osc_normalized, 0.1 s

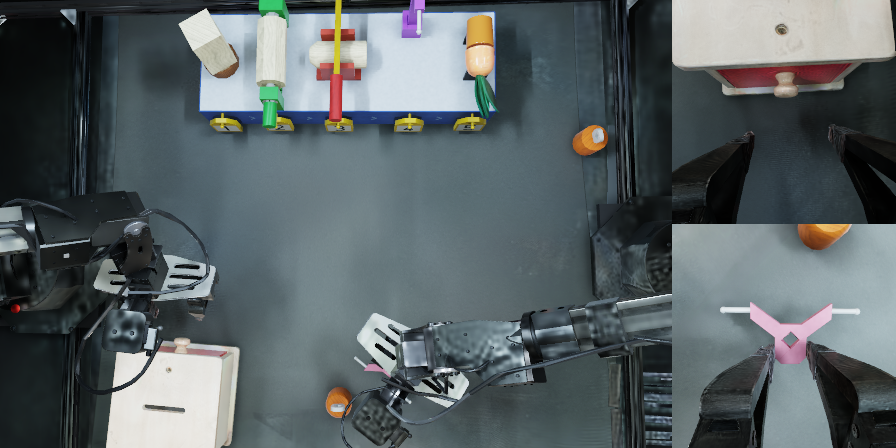R -141 -75 54, -25 19 -95, 59 80 0, 23. L -66 238 86, -57 5 -82, 7 100 1, 57. Camera -5 -37 868, 8 6 -99, 0 -100 -6

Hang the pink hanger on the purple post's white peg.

[0.117, -0.009, 0.051, -0.042, -0.113, 0.046, 0.59, 0.000, 0.000, 0.000, 0.000, 0.000, 0.000, -0.88]
